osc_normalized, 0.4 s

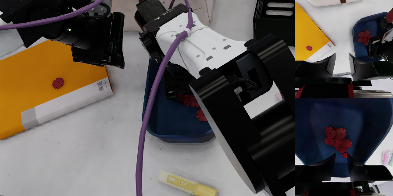R 341 -57 35, 22 4 -97, 15 -99 0, 41. L 373 98 138, 42 -11 -90, -18 -98 4, 46. Camera 4 -194 689, 43 31 -85, 14 -95 -27

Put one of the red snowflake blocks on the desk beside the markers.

[0.055, -0.025, -0.017, 0.012, 0.016, -0.256, 0.01, 0.000, 0.000, 0.000, 0.000, 0.000, 0.000, -0.13]
